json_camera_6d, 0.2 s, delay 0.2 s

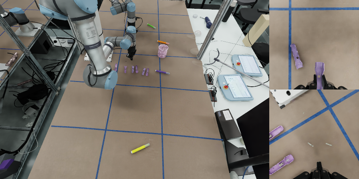R -30 -291 1367, -1 56 83, 59 -67 46, 1. L -32 -557 1509, -1 56 83, 99 10 -6, 16. Camera 1005, 1 -56 -83
{"right": {"position": [-0.030, -0.291, 1.367], "rotation": [-0.810, -0.490, 0.322, 0.587, -0.666, 0.460], "gripper": 0.001}, "left": {"position": [-0.032, -0.557, 1.509], "rotation": [0.114, -0.822, 0.557, 0.993, 0.099, -0.056], "gripper": 0.016}}

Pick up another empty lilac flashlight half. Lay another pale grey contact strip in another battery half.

{"right": {"position": [0.015, -0.227, 1.312], "rotation": [-0.201, -0.811, 0.549, 0.979, -0.161, 0.122], "gripper": 0.000}, "left": {"position": [-0.046, -0.438, 1.419], "rotation": [0.094, -0.824, 0.559, 0.996, 0.083, -0.045], "gripper": 0.000}}
